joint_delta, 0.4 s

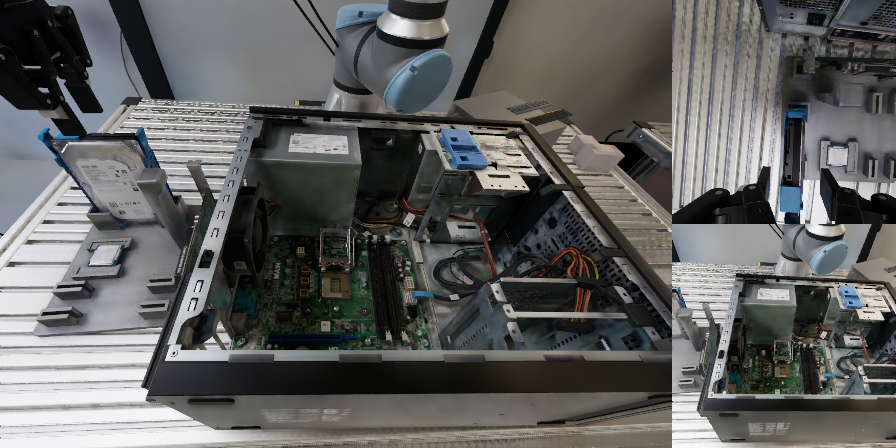R joints 25 -88 108 -110 -89 21, -379 -329 189, 0 2 -100, 6 -100 -2, 46. Camera -107 -668 385, 9 65 -75, 100 -5 7

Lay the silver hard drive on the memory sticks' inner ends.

R501527542433500500499
